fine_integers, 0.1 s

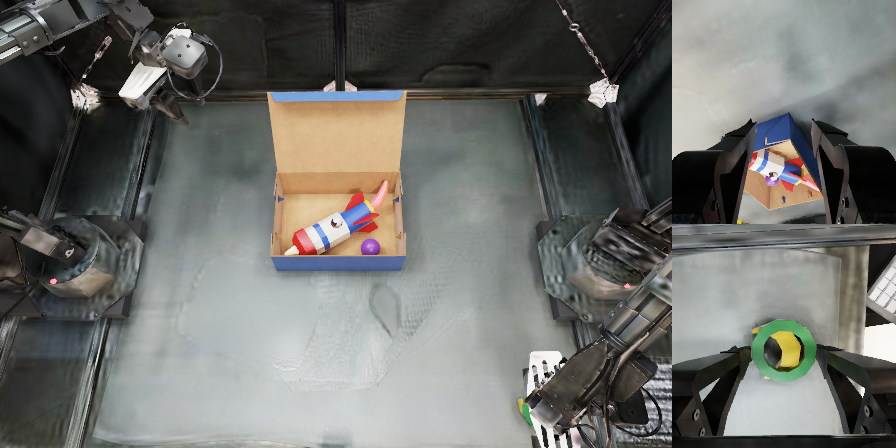R -243 -328 23, -1 -25 -97, -100 4 0, 56. L 226 254 202, -14 -31 -94, 90 -43 0, 42. Camera -295 -15 828, 43 2 -90, 1 -100 -2
-24323,-32750,2262,20357,-21260,2596,5614,22598,25450,20231,24709,15633,-4266,4202

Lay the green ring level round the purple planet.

-24320,-32749,2265,20370,-21255,2599,4190,22594,25456,20220,24715,15627,-4264,4149
